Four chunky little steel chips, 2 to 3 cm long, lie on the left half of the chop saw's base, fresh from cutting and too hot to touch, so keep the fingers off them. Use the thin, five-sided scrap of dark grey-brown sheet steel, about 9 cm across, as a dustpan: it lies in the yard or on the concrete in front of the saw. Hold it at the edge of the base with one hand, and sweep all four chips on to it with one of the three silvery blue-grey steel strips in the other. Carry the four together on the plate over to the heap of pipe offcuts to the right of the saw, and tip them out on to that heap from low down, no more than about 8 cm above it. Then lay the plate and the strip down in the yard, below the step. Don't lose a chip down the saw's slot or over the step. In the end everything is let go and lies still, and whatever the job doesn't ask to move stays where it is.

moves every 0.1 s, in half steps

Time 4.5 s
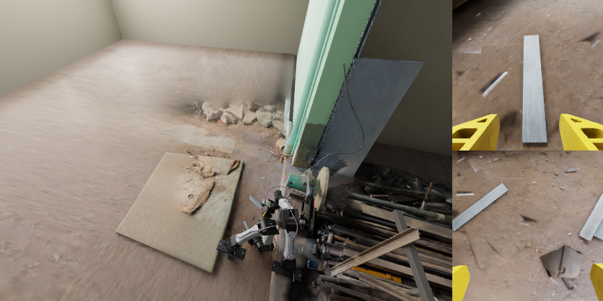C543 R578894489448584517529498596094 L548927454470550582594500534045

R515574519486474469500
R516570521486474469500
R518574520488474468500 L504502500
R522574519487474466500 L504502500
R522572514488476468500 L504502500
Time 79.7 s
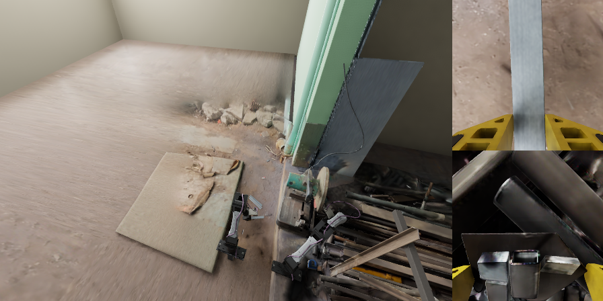C543 R690883460481587546589496545086 L550925491547588504500504400023

R452472482522494530490 L487528486492496506490
R451466485522494530490 L486528484492496506490
R452462480520494530490 L487524486492498506490
R452464476518496531490 L491516489493498503490
R449466475513496529490 L495506494
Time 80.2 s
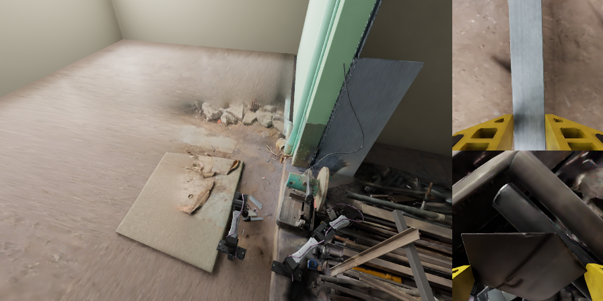C543 R692881459477579557589493545086 L549929489545589502501501400023

R448472473506498528490 L498502496
R449476470502498528490
R450476468499500527490
R452476467499500527490
R450478468497500528490
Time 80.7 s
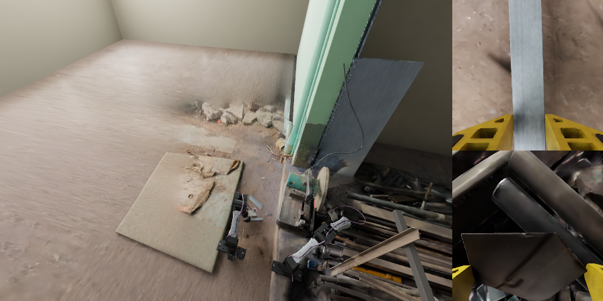C543 R693881457477577559590493544086 L548929489545589501501500400023

R446478474497500528490
R442478478497498528490
R440478479497498528490 L502498504
R440478479497498528490 L502498504
R440478479497498528490 L502498504
R447478480496498526490 L502498504
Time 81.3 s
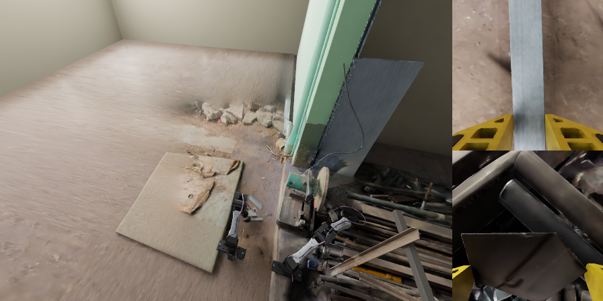C543 R691880457475576560590495544086 L548929489545589500501500400023

R454482481496498521490
R464492483496500520490
R471500485494500516490
R479504488492500512490
R487506491495500509490
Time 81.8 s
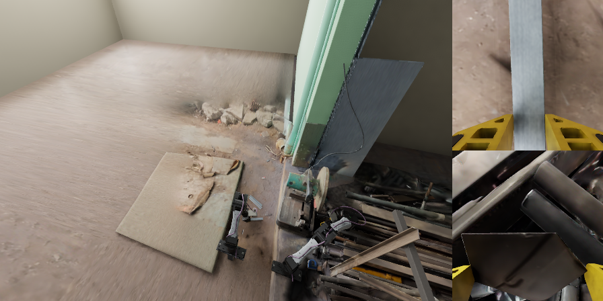C543 R687877455469574560590502544086 L548929489545589501501500400023

R493504494495500504490
R499504498
R502504499
R503504501
R503504501
R503504501
R503504501
R504504500
R503504501
R503504501
R504504500
R497498488494502496490 L502506499500498500490
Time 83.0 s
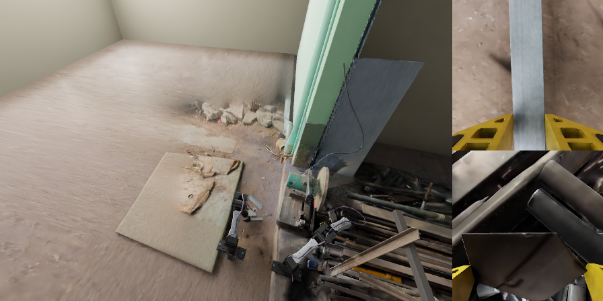C543 R686877454468574559590504544086 L548929489545589501501500400023

R490494478490502493490 L502512499501496502490
R472496453486504493490 L502520499
R462494436487504491490 L502522499
R466492434489506490490 L500522500
R468494433490506487490 L501518502
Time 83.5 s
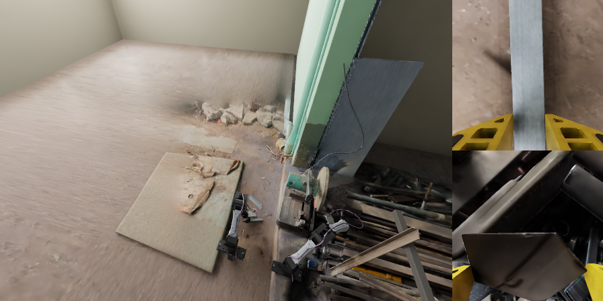C543 R678877445470579553591507542086 L548932489545589500503499400023

R466500434490504487490 L501514502
R455504430491502489490 L499514503
R470502448493500490490 L499510503
R467494451492500488490 L499510503
R459488453492500488490 L501510502
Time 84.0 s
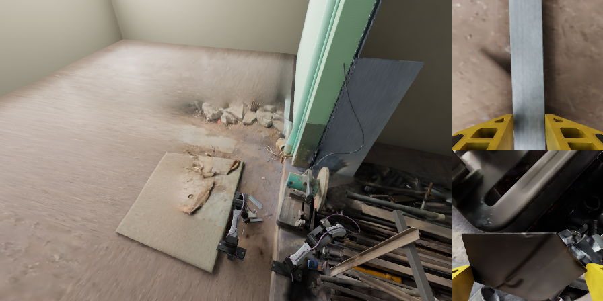C543 R669877434474583549592505539086 L548934489545589500503499400023

R441484443490502492490 L501510502
R455482454492502493490 L501508502
R453478460492502493490 L501508502
R443478462489502496490 L501508502
R426476457486502498490 L499510503
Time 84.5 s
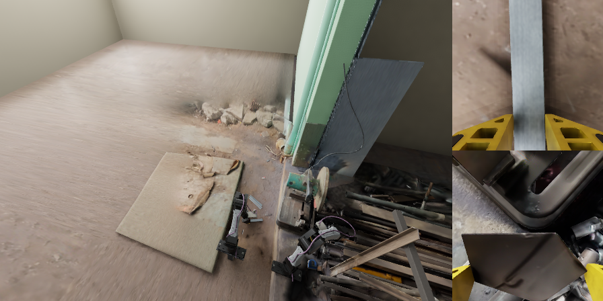C543 R659872425480586546592501538086 L548934489545589501503499400023

R441478465488502499490 L499510503
R434478470487504501490 L499510503
R426480476486504502490 L501510502
R408478476484504503490 L501510502
R427480480486504504490 L499510503
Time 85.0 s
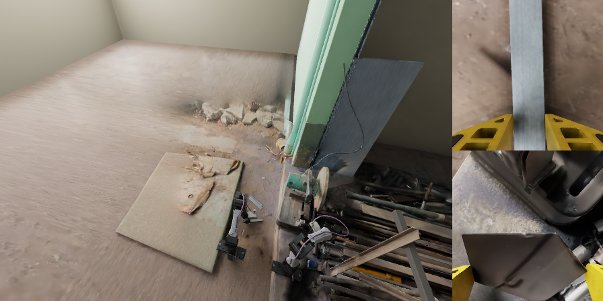C543 R646865421485589543593498537086 L548934489545589501503499400023

R426484483485506505490 L499508503503500501526
R423492489483506506490 L499508503503500501526
R406492490483506506490 L498506501503500501519
R427492489485508505490 L497504499
R429500493484510503490 L496502495
